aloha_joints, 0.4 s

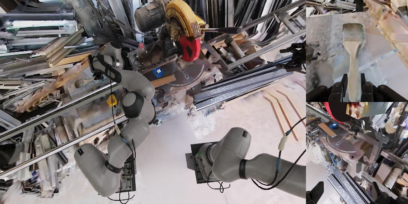R joints 53 -51 -84 -104 -6 98 -88, 429 -630 386, 36 61 -71, 86 -50 0, 89. L joints 126 -79 -114 -94 -37 121 -91, 621 414 14, -17 61 -78, 97 25 -1, 28. Camera 25 39 1195, 29 -2 -96, -11 -99 -1
[2.192, -1.380, -1.997, -1.644, -0.639, 2.112, -1.585, 0.32, 0.932, -0.896, -1.472, -1.808, -0.110, 1.718, -1.542, 1.00]

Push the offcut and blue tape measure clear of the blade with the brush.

[2.196, -1.371, -1.998, -1.637, -0.663, 2.111, -1.576, 0.00, 0.932, -0.896, -1.472, -1.808, -0.110, 1.718, -1.542, 1.00]
